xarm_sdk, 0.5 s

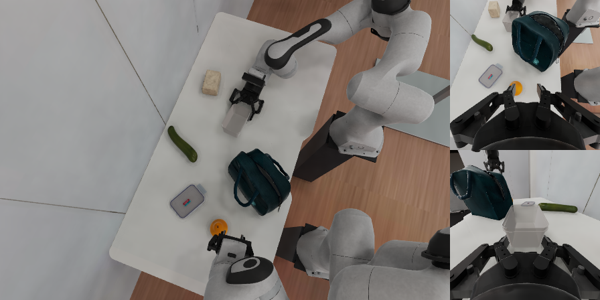R 445 -166 21, 11 95 -31, 99 -13 -5, 73. L 314 312 199, 7 -49 -87, -99 -10 -2, 50. Camera 339 310 1171, 10 -26 -96, -94 -34 0
right.set_servo_cartesian([445.3, -166.0, 20.7, -169.9, -71.9, 72.9])
right.set_gripper_position(730)
left.set_servo_cartesian([313.8, 311.8, 198.7, -178.7, -29.8, -84.8])
left.set_gripper_position(495)

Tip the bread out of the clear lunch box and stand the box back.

right.set_servo_cartesian([460.3, -177.1, 20.9, -180.1, -72.0, 81.2])
right.set_gripper_position(850)
left.set_servo_cartesian([305.9, 311.3, 191.3, -179.8, -28.1, -84.1])
